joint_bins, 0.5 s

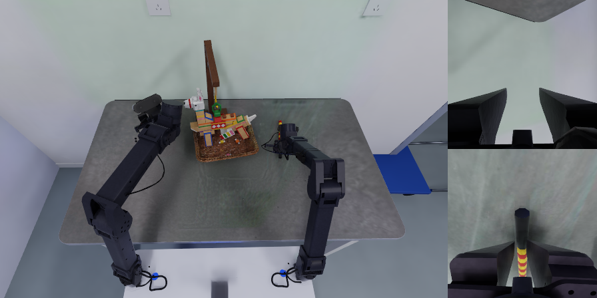R joints 1 125 89 -22 9 8, 527 -305 22, 50 -8 -86, 16 99 0, 14. L joints -23 104 103 -30 -52 -27, 507 238 317, 78 52 -34, -55 83 1, 37. Camera -92 -8 955, 56 -2 -83, -3 -100 1

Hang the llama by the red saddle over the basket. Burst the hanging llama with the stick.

128 127 126 131 129 128 83 128 128 128 128 128 128 111
